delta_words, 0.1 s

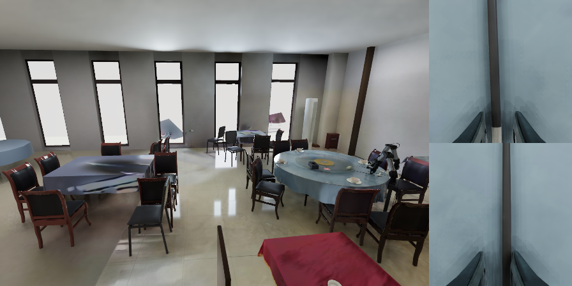R 2687 1295 3182, -24 89 39, 84 0 54, 22. L 2534 1294 2978, -22 95 21, 70 1 72, 23. Camera 1235, 0 25 97, 100 0 0

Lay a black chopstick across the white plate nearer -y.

R right 7 down 8 away 2 tipnear 1 cw 1 tipright 1 close 1 L left 3 down 9 ccw 1 close 1
